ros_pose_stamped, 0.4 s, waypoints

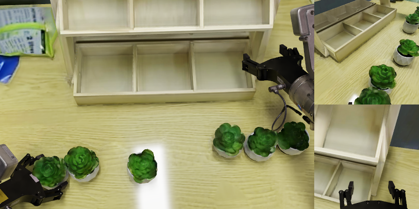R 460 -217 149, 80 15 -58, 17 -99 -2, 71. L 297 238 40, 47 -61 -64, -79 -61 0, 71. Camera 117 36 832, 36 -4 -93, -11 -99 0
right_pose: {position: {x: 0.4603, y: -0.2170, z: 0.1492}, orientation: {x: -0.887, y: -0.072, z: -0.454, w: 0.048}}
right_gripper: {position: 0.0706}
left_pose: {position: {x: 0.2973, y: 0.2376, z: 0.0403}, orientation: {x: 0.812, y: -0.401, z: 0.381, w: 0.188}}
left_gripper: {position: 0.0706}

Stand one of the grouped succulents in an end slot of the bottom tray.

left_pose: {position: {x: 0.3001, y: 0.2359, z: 0.0390}, orientation: {x: 0.812, y: -0.402, z: 0.380, w: 0.186}}
left_gripper: {position: 0.0226}
